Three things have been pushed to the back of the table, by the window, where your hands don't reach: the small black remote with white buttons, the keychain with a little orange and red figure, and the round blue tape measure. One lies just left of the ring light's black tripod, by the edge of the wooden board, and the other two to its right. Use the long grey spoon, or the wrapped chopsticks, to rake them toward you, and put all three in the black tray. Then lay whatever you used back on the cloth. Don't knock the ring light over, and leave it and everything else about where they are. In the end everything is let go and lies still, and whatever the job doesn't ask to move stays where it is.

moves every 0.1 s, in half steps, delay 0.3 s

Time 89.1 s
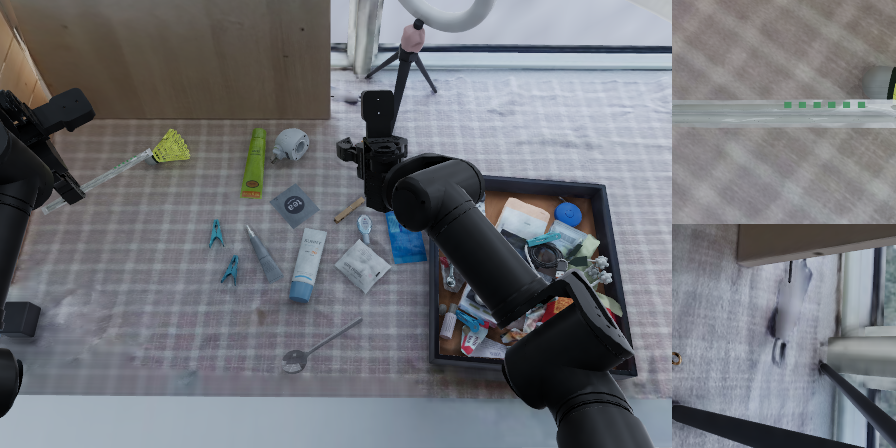C564 R517703395494569572600500508076e562639277 L383694360492599511559513420011e400631271

R499516510
R500512506
R500508503e500490506
R501506501e503490506
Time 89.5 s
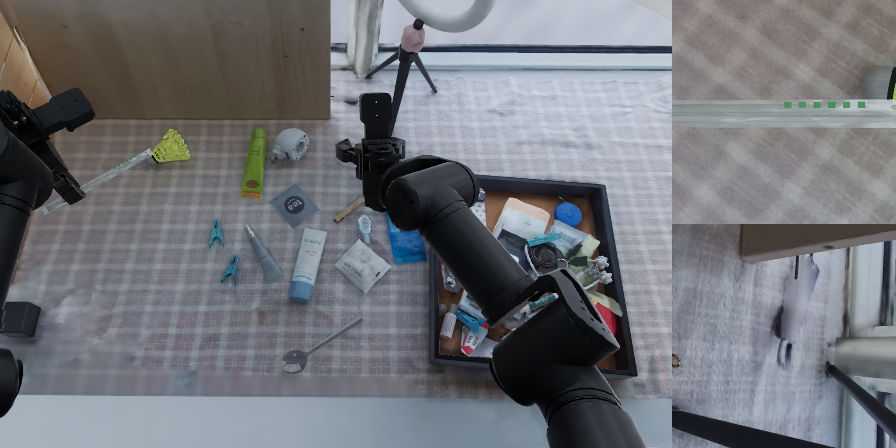C564 R517707397494570572600500508076e559638278 L383694360492599511559513420011e400631271

R510502504501500499460
R517502505501502499460
R514502502500502500460
R513504501499502499460
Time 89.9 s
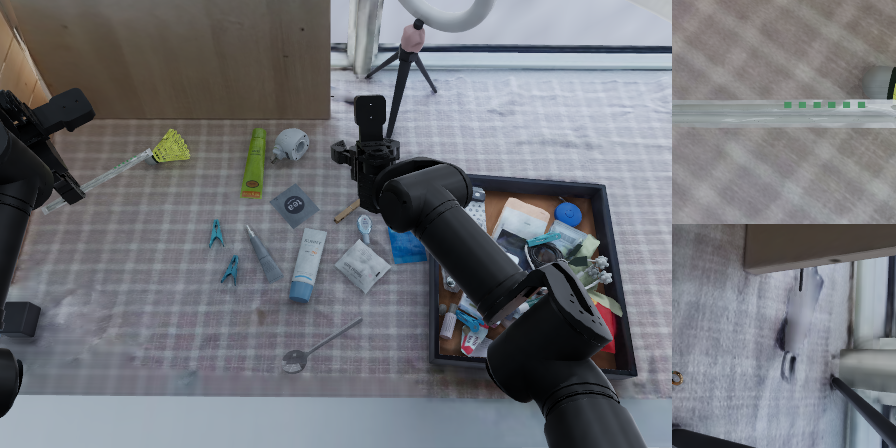C564 R515708397493569572600501509072e557637279 L383694360492599511559513420011e400631271

R511504500499500499460
R508502500500500500460
R507496498
R511492500
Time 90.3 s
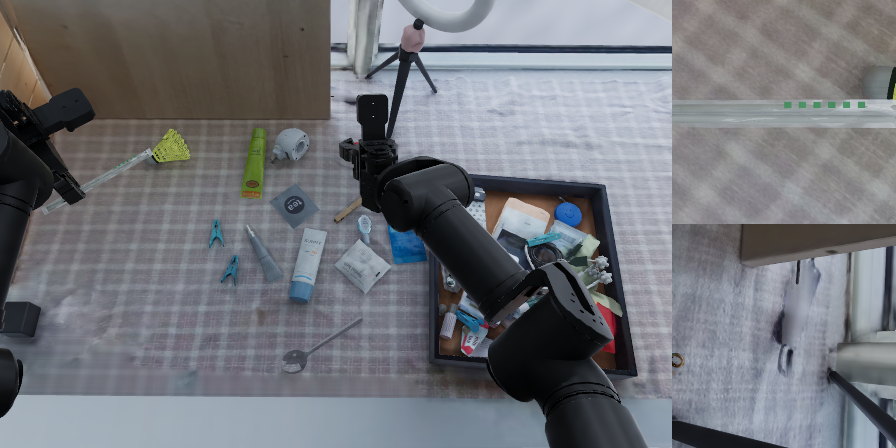C564 R516708398494569572600500508050e557637279 L383694360492599511559513420011e400631271

R513484501
R511476502
R511472502
R510470504
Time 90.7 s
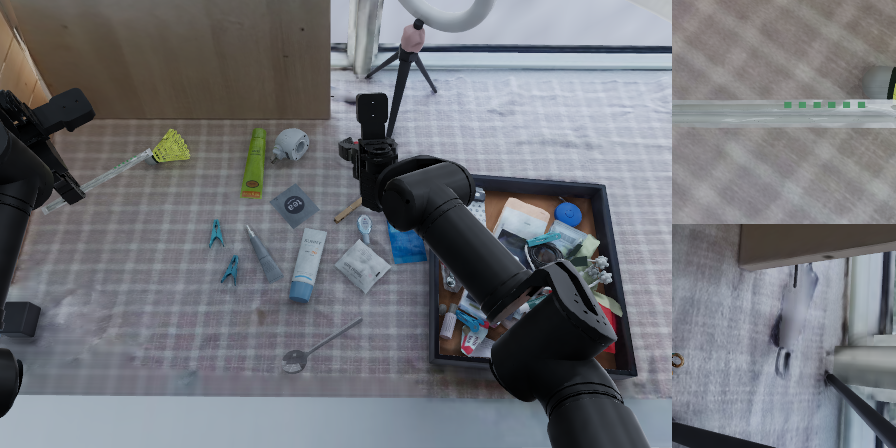C564 R516707397493569572600500509050e558637279 L383694360492599511559513420011e400631271

R511470502
R510472504
R510472504
R510470501e519482509
